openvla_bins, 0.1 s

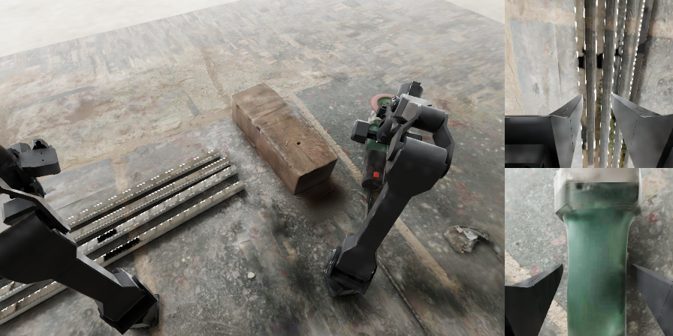R 396 -70 864, 11 27 96, 94 27 -19, 84. L -461 68 597, 0 57 82, 54 70 -48, 34. Camera 709, 1 -57 -82

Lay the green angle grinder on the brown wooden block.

128 128 128 128 128 128 255 128 128 128 128 128 128 102
